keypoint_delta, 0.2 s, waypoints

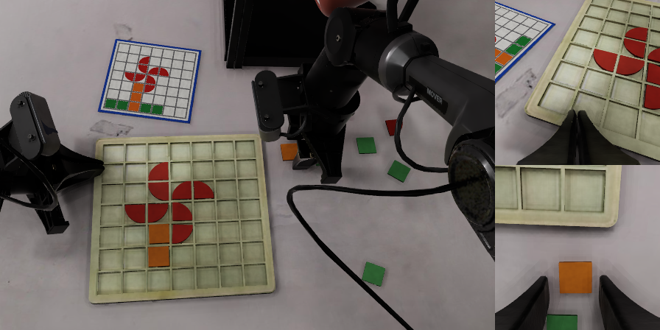R 136 689 382, -17 99 -3, -13 0 99, 38. L -131 687 337, 76 56 33, 40 -1 -92, 0. Camera 702, 9 89 45, 100 -10 0

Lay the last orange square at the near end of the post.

R501510499502498492501501501 L495516491490517492490518492
